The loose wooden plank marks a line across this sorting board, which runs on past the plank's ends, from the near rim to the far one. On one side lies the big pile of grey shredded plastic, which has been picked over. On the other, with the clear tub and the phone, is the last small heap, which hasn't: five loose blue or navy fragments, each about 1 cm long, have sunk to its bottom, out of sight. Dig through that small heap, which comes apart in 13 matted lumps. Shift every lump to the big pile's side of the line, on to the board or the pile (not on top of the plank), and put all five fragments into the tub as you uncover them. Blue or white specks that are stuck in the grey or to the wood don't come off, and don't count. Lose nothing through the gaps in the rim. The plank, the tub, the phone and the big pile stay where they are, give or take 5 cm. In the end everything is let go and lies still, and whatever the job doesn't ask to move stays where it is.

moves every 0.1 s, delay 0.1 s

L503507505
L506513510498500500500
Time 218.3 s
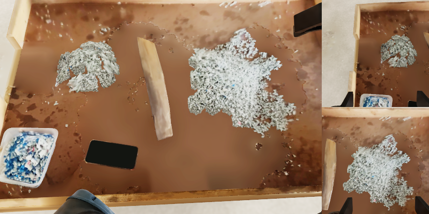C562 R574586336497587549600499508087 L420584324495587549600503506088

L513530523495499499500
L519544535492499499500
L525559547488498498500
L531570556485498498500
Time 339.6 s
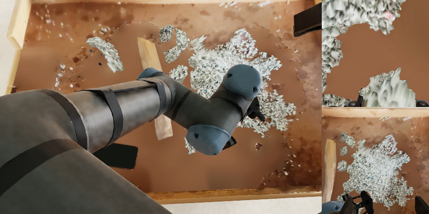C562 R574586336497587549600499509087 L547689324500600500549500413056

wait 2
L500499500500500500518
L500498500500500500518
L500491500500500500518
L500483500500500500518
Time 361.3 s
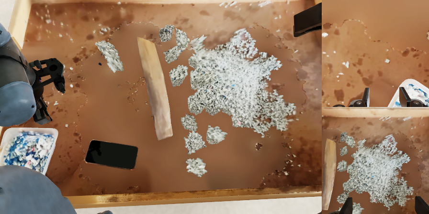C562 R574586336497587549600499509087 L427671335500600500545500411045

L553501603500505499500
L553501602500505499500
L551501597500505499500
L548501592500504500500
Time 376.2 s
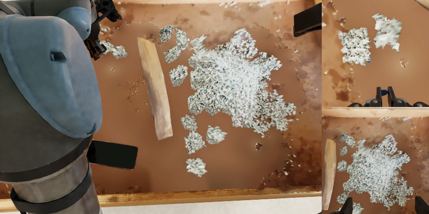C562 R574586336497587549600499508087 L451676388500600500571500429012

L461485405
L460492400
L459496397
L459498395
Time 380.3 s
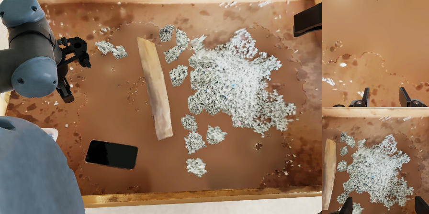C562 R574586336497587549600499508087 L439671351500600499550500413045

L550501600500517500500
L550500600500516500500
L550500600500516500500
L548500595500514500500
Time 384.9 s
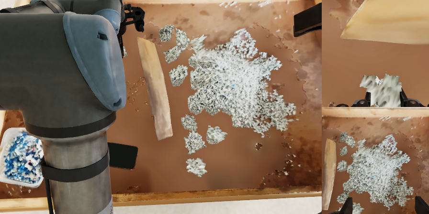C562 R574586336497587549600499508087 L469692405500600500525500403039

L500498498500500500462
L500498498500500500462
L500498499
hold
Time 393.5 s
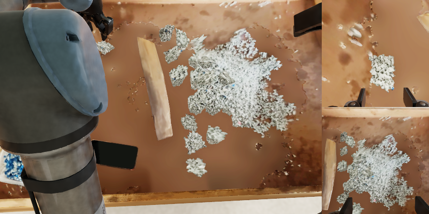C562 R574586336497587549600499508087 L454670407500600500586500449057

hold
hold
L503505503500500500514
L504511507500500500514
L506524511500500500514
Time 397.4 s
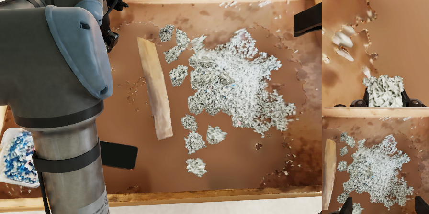C562 R574586336497587549600499508087 L456689410500600500586500449044

L533439467500498500490
L552454449
L565469434500496500490
L573482426500495500490
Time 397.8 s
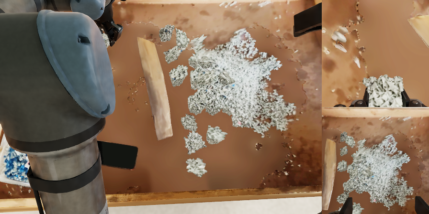C562 R574586336497587549600499508087 L463675403500600500587500450044

L578490421500495500490
L580494419500494500490
L580496418500494500490
L581497417500494500490
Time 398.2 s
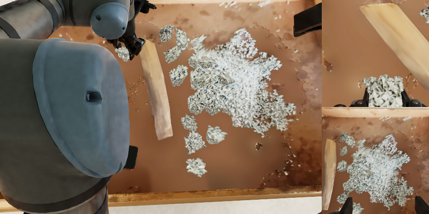C562 R574586336497587549600499508087 L481672385500600500589500454043

L581497417500493500490
L581498417500493500490
L581498417500493500490
L581498417500493500490
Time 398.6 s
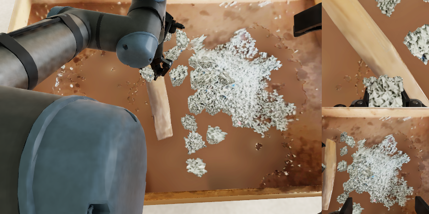C562 R574586336497587549600499508087 L501671365500600500591500459043

L581498417500493500490
L581497417500493500490
L581497417500493500490
L581497416500494500490
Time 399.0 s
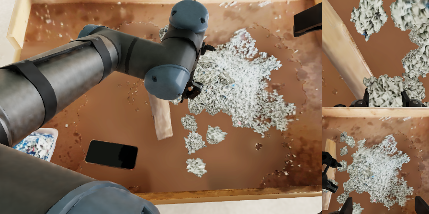C562 R574586336497587549600499508087 L521671346500600500593500464043

L581497416500494500490
L581498416500495500490
L581498416500495500490
L573517424500495500490
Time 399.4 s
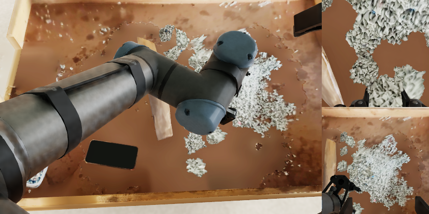C562 R574586336497587549600499508087 L540670326500600500595500469043

L566534432500496500490
L547551452500497500490
L531562468
L517557481
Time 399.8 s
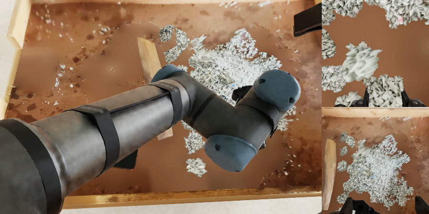C562 R574586336497587549600499508087 L556676310500600500596500472043

L508549490
L503534495
L501521497
L501512498
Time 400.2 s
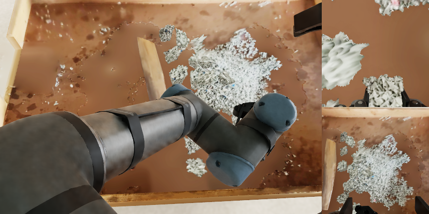C562 R574586336497587549600499508087 L559688306500600500596500473043

L500506499
L500503499
hold
hold
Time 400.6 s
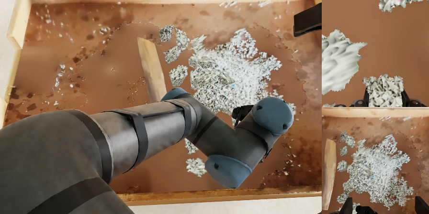C562 R574586336497587549600499508087 L559691306500600500596500473043

hold
L500498500
L500498501
L500498501
L501498501
L501498501
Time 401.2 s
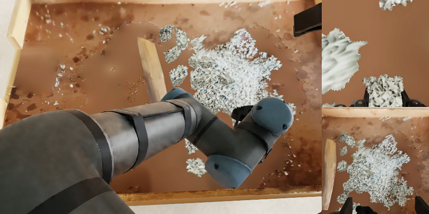C562 R574586336497587549600499508087 L559691306499600499596500473043

hold
hold
hold
hold
L500500500500500500518
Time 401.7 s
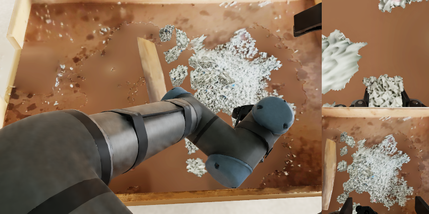C562 R574586336497587549600499508087 L559690306500600500596500473043

L500499500500500500518
L500493500500500500518
L500486500500500500518
L500468500500500500518
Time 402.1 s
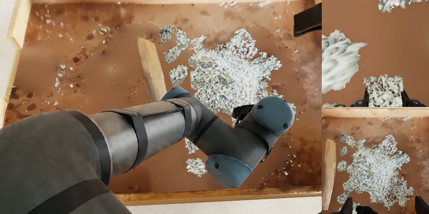C562 R574586336497587549600499508087 L559690306500600500596500473049

L500452500500500500506
L500433500
L499418500
L499415500
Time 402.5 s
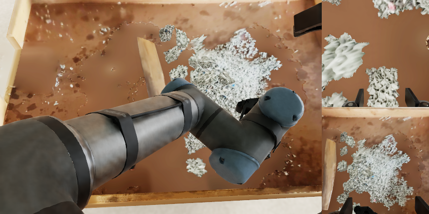C562 R574586336497587549600499508087 L560680306500600500596500473061

L499415499
L499429499
L499443499
L499462499
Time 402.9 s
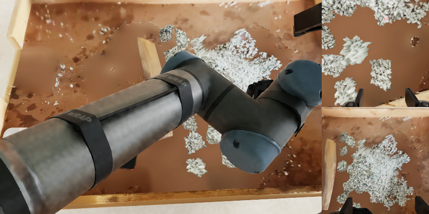C562 R574586336497587549600499508087 L560660306500600500596500473061

L499477499
L500488500
L500494500
L500498500
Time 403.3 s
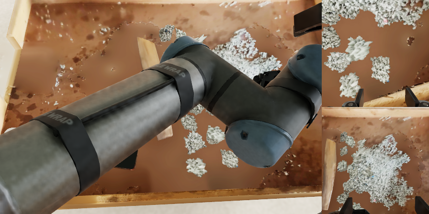C562 R574586336497587549600499508087 L559653306500600500596500473061

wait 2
L500502500
L500502500
L500502500
L500502500
L500502500
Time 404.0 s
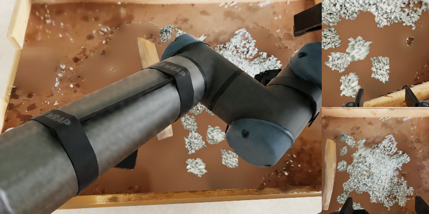C562 R574586336497587549600499508087 L560652306500600500596500473061

hold
hold
hold
hold
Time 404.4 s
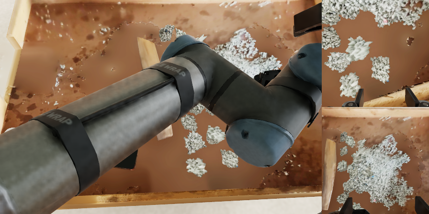C562 R574586336497587549600499508087 L560652306500600500596500473061

hold
hold
hold
hold
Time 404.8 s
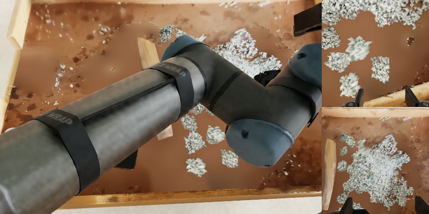C562 R574586336497587549600499508087 L560652306500600500596500473061

hold
hold
hold
hold
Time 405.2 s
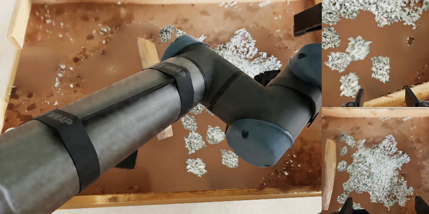C562 R574586336497587549600499508087 L559652306500600500596500473061

hold
hold
hold
hold
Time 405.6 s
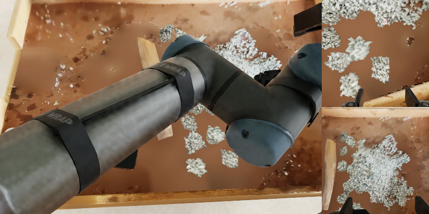C562 R574586336497587549600499508087 L560652306500600500596500473061

done
